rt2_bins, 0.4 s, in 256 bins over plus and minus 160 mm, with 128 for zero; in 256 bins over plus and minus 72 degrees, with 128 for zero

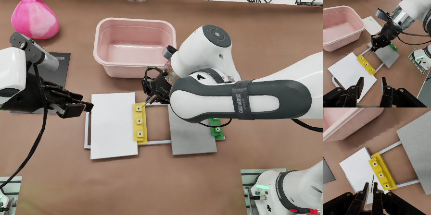R 307 -51 185, -1 36 -93, -44 -84 -32, 10. L 213 125 373, 17 -58 -80, -66 -67 34, 38. Camera 10 -9 859, 37 -11 -92, -4 -99 10

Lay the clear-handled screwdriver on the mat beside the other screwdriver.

0 117 169 146 150 113 150 255 144 142 113 125 175 182 139
